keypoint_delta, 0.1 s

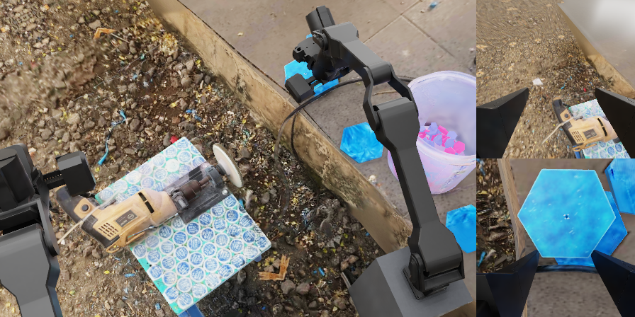R 197 1284 743, -8 99 10, 82 1 57, 64. L -329 873 352, -27 64 72, 93 0 36, 86. Camera 1151, 0 92 39, 100 0 0

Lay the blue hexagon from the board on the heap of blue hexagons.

R500500500528500519472500481 L500500500
